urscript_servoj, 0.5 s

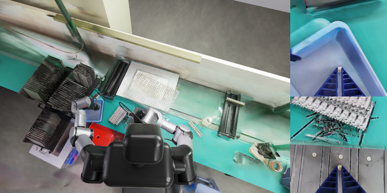R joints -42 -20 55 -87 -42 62 -105, 334 70 27, 14 48 -87, 97 -26 1, 8. L joints -37 42 -6 -45 54 67 136, 449 420 19, 25 -14 -96, -50 -86 0, 8. Camera 20 -39 1330, 38 1 -93, 1 -100 -1
servoj([-0.7365, -0.3521, 0.9539, -1.5263, -0.7399, 1.0849, -1.8297]) # right
rq_move(236) # right
servoj([-0.6505, 0.7388, -0.1106, -0.7874, 0.9437, 1.1643, 2.3793]) # left
rq_move(236) # left

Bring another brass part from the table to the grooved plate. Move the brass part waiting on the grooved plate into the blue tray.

servoj([-0.7382, -0.3536, 0.9539, -1.5246, -0.7494, 1.0848, -1.8382]) # right
rq_move(199) # right
servoj([-0.6524, 0.7363, -0.1103, -0.7828, 0.9431, 1.1617, 2.3767]) # left
rq_move(198) # left
